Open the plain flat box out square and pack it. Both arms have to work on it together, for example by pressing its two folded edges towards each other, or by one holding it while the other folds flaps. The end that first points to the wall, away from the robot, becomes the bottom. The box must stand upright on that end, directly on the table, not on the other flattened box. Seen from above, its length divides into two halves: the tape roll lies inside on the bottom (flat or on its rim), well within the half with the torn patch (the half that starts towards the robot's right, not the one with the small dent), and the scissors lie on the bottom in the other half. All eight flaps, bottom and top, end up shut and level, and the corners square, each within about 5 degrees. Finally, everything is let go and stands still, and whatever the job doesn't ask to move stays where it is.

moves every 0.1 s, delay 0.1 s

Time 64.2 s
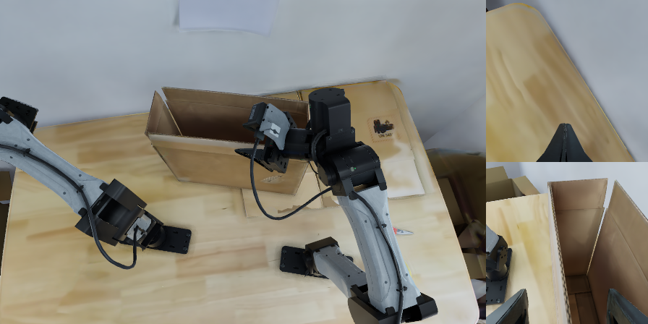C569 R497652322414543527528495596053 L376665335472583549541464584000

R501501502
R500501502
R500501502
hold
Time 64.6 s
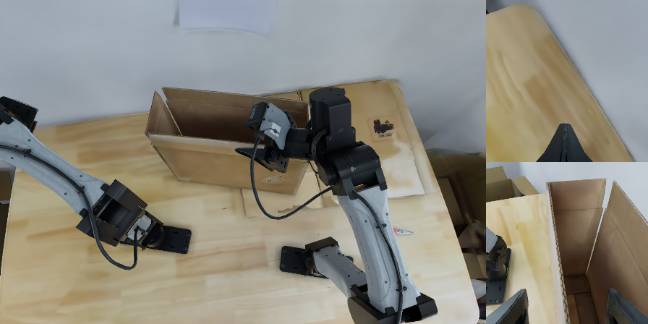C569 R497652322414543527528495596053 L376665335472582549541464584000

hold
hold
hold
R494506500497498494500
R487513501494495488500
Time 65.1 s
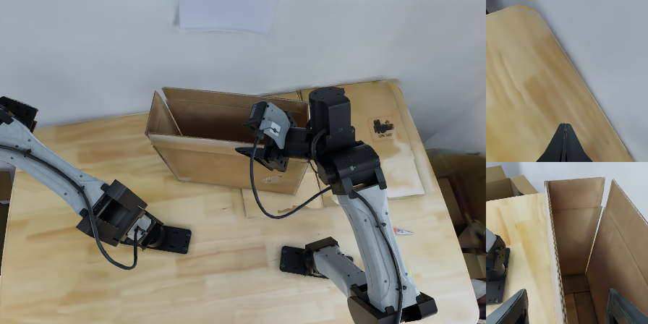C569 R497652323414544527529496596053 L376665335472582549541464584000

R489513501495495489500
R490514503498495488500
R491514500498495487500
R489511499499494488500
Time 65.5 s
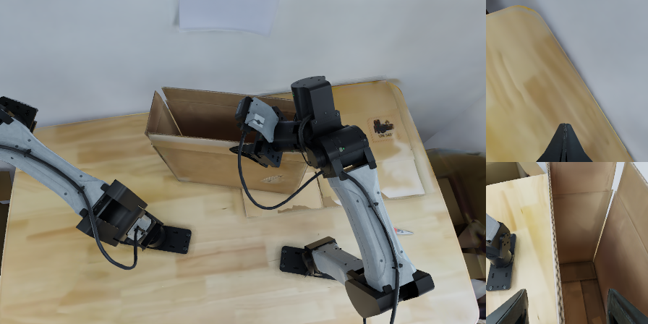C569 R493656323420556519523500597053 L376665335472582549541464584000

R493510500499496491500
R494510500499496492500
R495508498499496493500
R493508498499495493500
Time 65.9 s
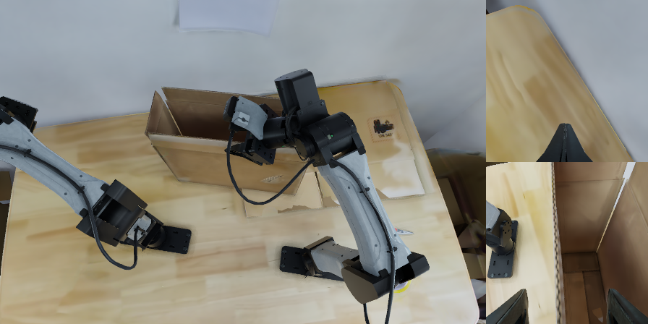C569 R491658324424564515520501598053 L376665335472582549541464584000

R493509498498495492500
R493510497498495492500
R494509498498496493500
R497507497499497495460
